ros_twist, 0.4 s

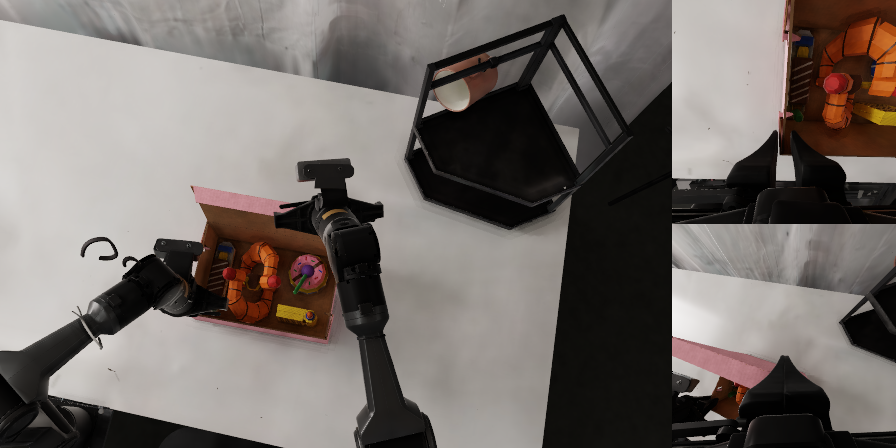R 436 -72 272, 50 31 -81, 35 -93 -14, 0. L 253 132 99, 1 -2 -100, 8 -100 2, 19. Camera 122 -165 1272, 27 6 -96, 21 -98 0

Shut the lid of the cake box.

right_twist: {linear: {x: -0.001, y: 0.001, z: 0.000}, angular: {x: 0.01, y: -0.01, z: 0.01}}
right_gripper: {position: 0.000}
left_twist: {linear: {x: 0.001, y: 0.000, z: 0.006}, angular: {x: 0.00, y: 0.00, z: -0.01}}
left_gripper: {position: 0.020}
